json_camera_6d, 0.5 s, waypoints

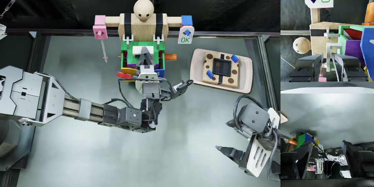R 210 107 615, -56 0 83, -51 79 -34, 60. L 12 -123 729, 1 -93 36, 0 36 93, 17. Camera 808, 0 -40 -92
{"right": {"position": [0.210, 0.107, 0.615], "rotation": [0.657, 0.614, 0.438, -0.509, 0.790, -0.343], "gripper": 0.060}, "left": {"position": [0.012, -0.123, 0.729], "rotation": [1.000, 0.014, -0.003, -0.002, 0.362, 0.932], "gripper": 0.017}}

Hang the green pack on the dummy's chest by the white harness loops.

{"right": {"position": [0.210, 0.106, 0.615], "rotation": [0.657, 0.614, 0.438, -0.509, 0.790, -0.343], "gripper": 0.060}, "left": {"position": [0.010, -0.069, 0.709], "rotation": [1.000, 0.010, 0.001, -0.004, 0.369, 0.929], "gripper": 0.018}}
